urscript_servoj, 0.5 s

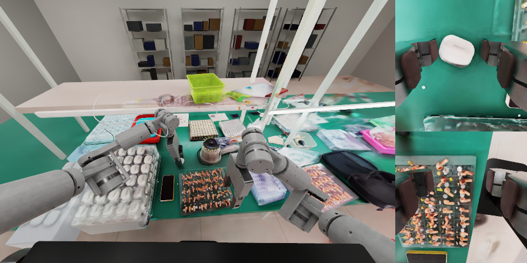R joints 143 -93 33 103 53 -126 -18, 368 -175 86, 0 0 -100, -99 -14 0, 101. L joints -141 -99 144 -54 -37 86 38, 638 128 18, 7 -14 -99, -100 -6 -7, 87. Torso joints 330. Base. Camera 60 -1 818, 76 1 -65, 1 -100 0
servoj([2.4979, -1.6227, 0.5828, 1.7947, 0.9334, -2.1998, -0.3115]) # right
rq_move(0) # right
servoj([-2.4681, -1.7293, 2.5054, -0.9360, -0.6534, 1.4947, 0.6558]) # left
rq_move(39) # left
set_torso([0.330])
set_base([0.000, 0.000, 0.0000])

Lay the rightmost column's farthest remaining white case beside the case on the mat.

servoj([-2.4891, -1.7255, 2.5015, -0.9643, -0.6670, 1.5323, 0.6438]) # left
rq_move(42) # left
set_base([0.000, 0.000, -0.0004])
